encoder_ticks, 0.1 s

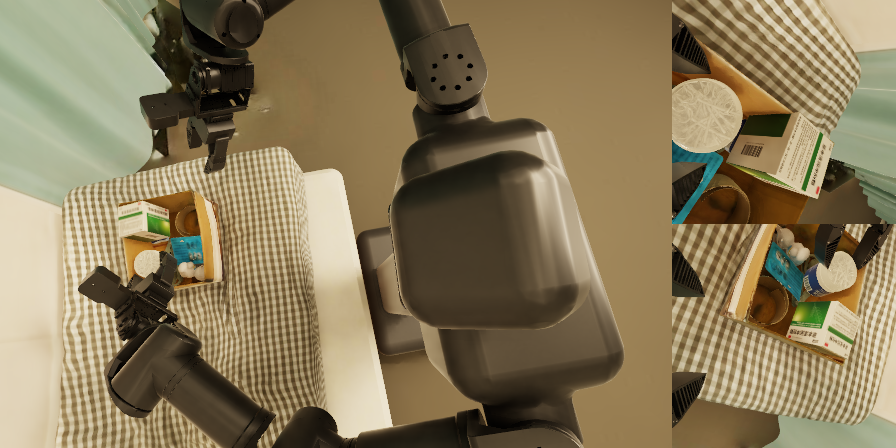R joints -82 -85 73 -119 -112 62 -23, 437 -325 228, 46 19 -87, 38 -93 0, 61. L joints -74 5 -75 -53 59 44 -19, 607 -130 125, 27 -65 -71, -85 -51 14, 73. Camera 208 31 953, -4 -22 -97, -99 17 0
1120,1082,2879,699,775,2759,1788,61,1202,2108,1190,1446,2724,2551,1828,73

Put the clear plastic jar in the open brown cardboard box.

1120,1082,2879,699,775,2759,1788,61,1166,2147,1215,1380,2755,2607,1844,73
